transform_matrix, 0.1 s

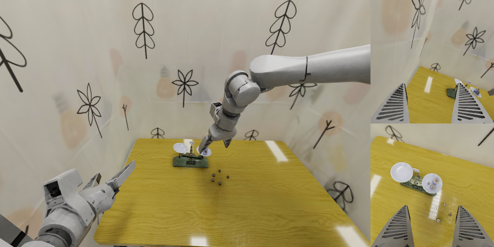R 393 -104 183, 30 9 -95, 28 -96 0, 118. L 222 257 241, 94 0 -34, 12 -94 33, 119. Base. Camera -117 25 643, 84 0 -54, 0 -100 0
right matrix: 0.913 0.279 0.299 0.393 0.265 -0.960 0.089 -0.104 0.311 -0.002 -0.950 0.183; gripper: 0.118
left matrix: 0.318 0.118 0.941 0.222 0.350 -0.937 0.000 0.257 0.881 0.329 -0.339 0.241; gripper: 0.119
base: 0.000 0.000 0.000

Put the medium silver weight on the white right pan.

done
